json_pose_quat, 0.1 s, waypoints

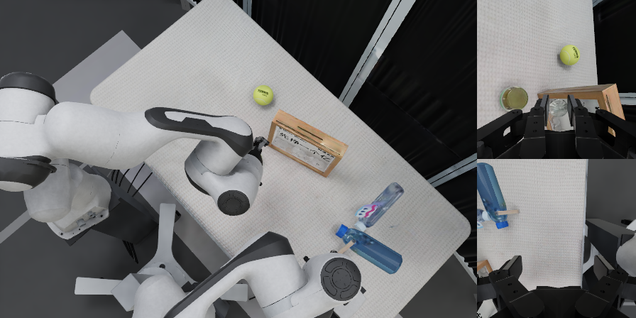R 302 -380 344, 2 1 -100, -100 0 -2, 85. L 453 -35 219, 55 34 -76, 82 -3 57, 23. Camera 175 -276 1430, 18 19 -97, 73 -68 0
{"right": {"position": [0.302, -0.380, 0.344], "rotation": [0.011, -0.707, 0.707, -0.001], "gripper": 0.085}, "left": {"position": [0.453, -0.035, 0.219], "rotation": [0.090, 0.635, 0.691, 0.332], "gripper": 0.023}}

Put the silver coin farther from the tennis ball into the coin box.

{"right": {"rotation": [0.011, -0.706, 0.708, 0.000]}, "left": {"position": [0.477, -0.058, 0.238], "rotation": [0.073, 0.692, 0.571, 0.434], "gripper": 0.000}}
